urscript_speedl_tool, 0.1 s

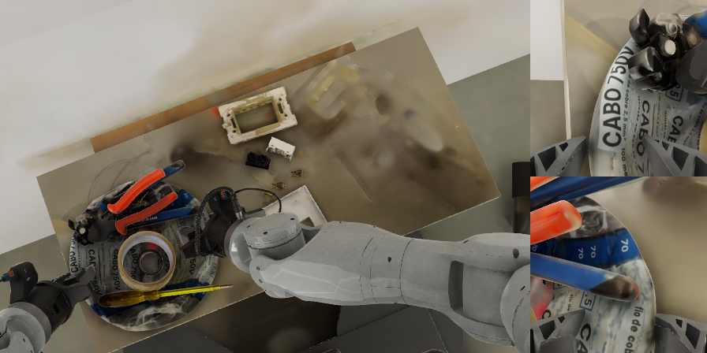R -108 1252 210, -51 80 31, 82 35 46, 47. L -299 1250 132, 25 80 55, 87 -43 23, 36. Camera 1276, 0 97 23, 100 0 0

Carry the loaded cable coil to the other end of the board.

speedl(in_tool([0.007, -0.029, -0.009, 0.00, 0.00, 0.00]), a=5) # right
rq_move(242) # right
speedl(in_tool([0.001, 0.025, -0.002, 0.00, 0.00, 0.00]), a=5) # left
rq_move(255) # left
